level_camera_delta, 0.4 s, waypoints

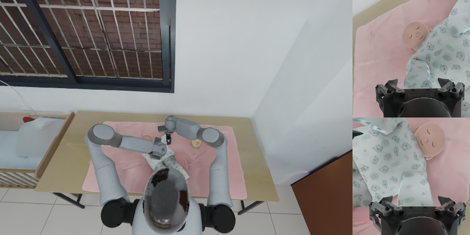R -55 1167 733, -16 97 19, -23 -22 95, 102. L -200 1150 597, -38 85 38, 89 44 -9, 92. Camera 1312, 2 77 64, 100 -2 0

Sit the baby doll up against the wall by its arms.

R497508501500500500460 L497506503500500500460
